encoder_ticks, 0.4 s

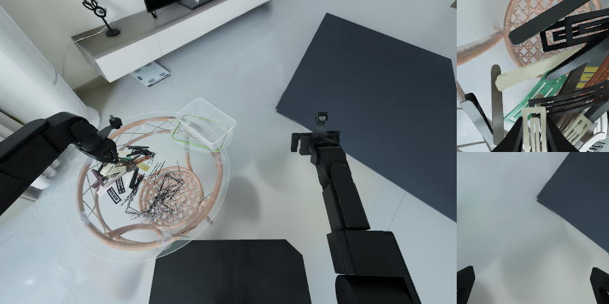R joints -5 8 -1 -84 1 0 33, 605 -275 56, 83 -10 -54, -3 -99 14, 99. L joints 29 -45 -36 62 58 -26 -77, 520 395 30, -7 -15 -99, -44 -88 17, 18. Torso joints 149. Base. Camera 224 25 582, 51 -2 -86, -1 -100 2
1986,2134,2034,1089,2054,2052,2426,99,2373,1533,1634,2754,2708,1755,1176,18,149,0,0,2048

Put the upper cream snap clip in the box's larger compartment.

1986,2134,2034,1089,2054,2052,2426,99,2373,1517,1639,2786,2733,1773,1141,0,149,0,0,2048
